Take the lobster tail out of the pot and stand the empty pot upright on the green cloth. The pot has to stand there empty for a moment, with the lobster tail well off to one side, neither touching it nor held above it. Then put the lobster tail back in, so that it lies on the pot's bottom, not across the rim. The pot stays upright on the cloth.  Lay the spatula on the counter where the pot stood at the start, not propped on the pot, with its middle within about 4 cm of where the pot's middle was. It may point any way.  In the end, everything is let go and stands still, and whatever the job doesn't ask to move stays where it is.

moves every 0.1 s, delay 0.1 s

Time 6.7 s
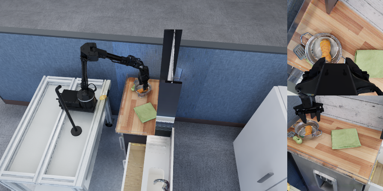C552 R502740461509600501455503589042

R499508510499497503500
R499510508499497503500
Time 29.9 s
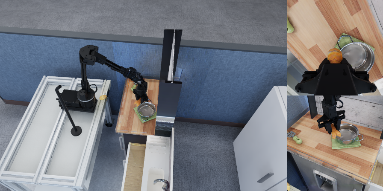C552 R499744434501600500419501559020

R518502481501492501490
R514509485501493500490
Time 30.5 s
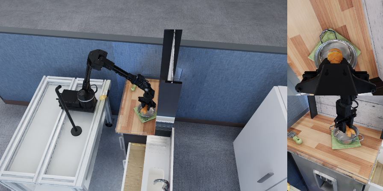C552 R506747426500600501412500547020

R498516502501500501490
R497512502
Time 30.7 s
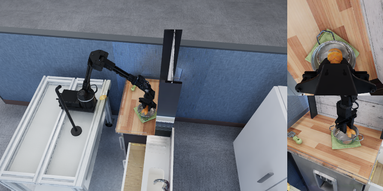C552 R507749425501600500411501546020

R497511502
R498511502
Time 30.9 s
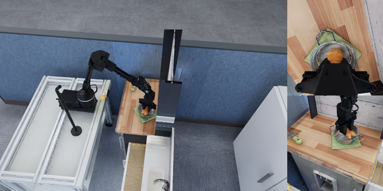C552 R507750425500600500411500546020

R498512502
R497512502
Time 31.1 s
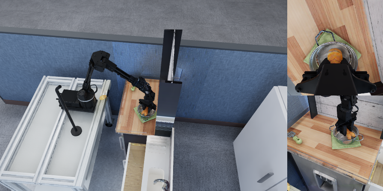C552 R507752425501600500412500547020

R497510503
R497509502
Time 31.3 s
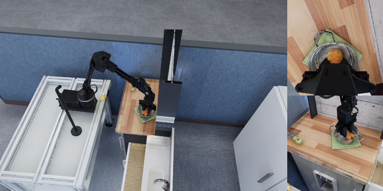C552 R507753425500600500412500547020

R498509502
R499507502501500500517
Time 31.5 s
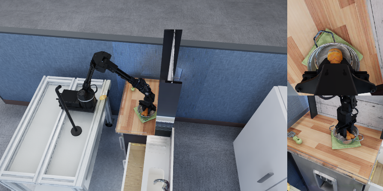C552 R507754425501600500412500547020

R498505502501500500517
R498504502501500500514
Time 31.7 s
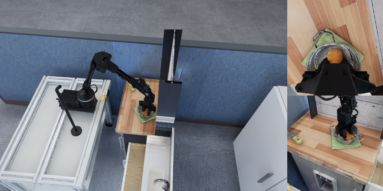C552 R507755425500600500412500547028

R498503502
R499503502
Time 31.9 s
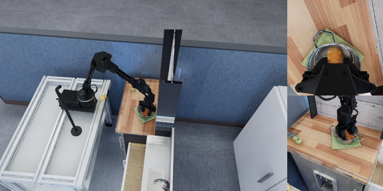C552 R507755425500600500412500547036

R498504502
R499502501
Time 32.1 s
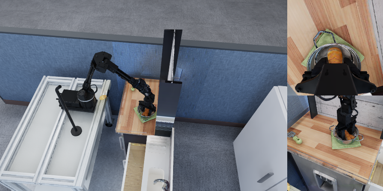C552 R507755425500600501412500547036

R499501502
hold
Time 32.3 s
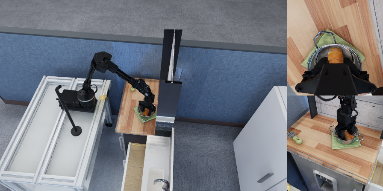C552 R506755426500600501412500547036

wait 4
R501479500500498499505
R502457499499498499505
